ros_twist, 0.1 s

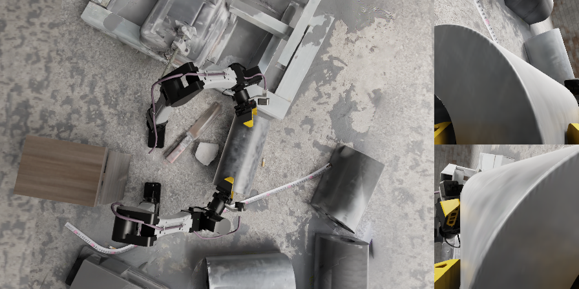R 334 -57 130, 48 83 -27, 11 -37 -92, 62. L 406 194 130, 44 -86 -25, -27 -40 88, 71. Camera 276 -10 1188, -1 10 -100, 100 5 0

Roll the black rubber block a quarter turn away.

right_twist: {linear: {x: 0.055, y: -0.005, z: 0.039}, angular: {x: 0.19, y: 0.59, z: 0.15}}
right_gripper: {position: 0.054}
left_twist: {linear: {x: 0.082, y: -0.023, z: 0.037}, angular: {x: 0.15, y: 0.59, z: -0.02}}
left_gripper: {position: 0.060}
